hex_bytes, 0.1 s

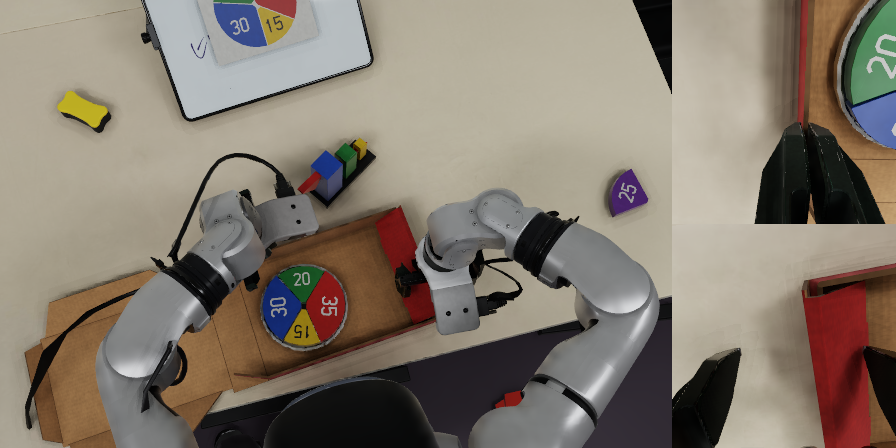R 130 892 202, 4 99 -16, -98 1 -18, 75. L -97 883 245, 13 99 5, 33 1 -95, 2. Camera 929, 0 95 31, 100 0 0

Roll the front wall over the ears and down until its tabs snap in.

7F180C8038167E378832A800800800800800800FFF
